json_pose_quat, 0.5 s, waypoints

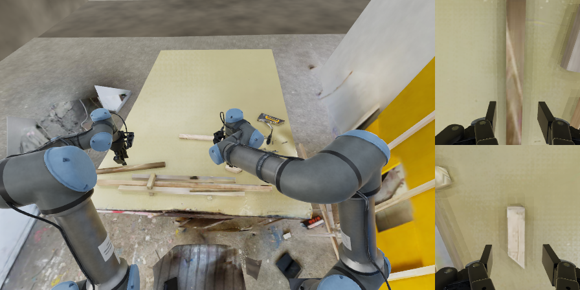R 597 -136 60, -5 0 -100, 92 -39 -5, 54. L 627 440 56, -6 -1 -100, -99 -10 6, 45. Camera -42 -68 951, 65 1 -76, -2 -100 -3
{"right": {"position": [0.597, -0.136, 0.060], "rotation": [0.013, -0.833, -0.552, 0.024], "gripper": 0.054}, "left": {"position": [0.627, 0.440, 0.056], "rotation": [0.024, 0.742, -0.670, -0.020], "gripper": 0.045}}

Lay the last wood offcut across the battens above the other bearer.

{"right": {"position": [0.595, -0.137, -0.003], "rotation": [0.019, -0.830, -0.556, 0.025], "gripper": 0.053}, "left": {"position": [0.627, 0.440, 0.057]}}
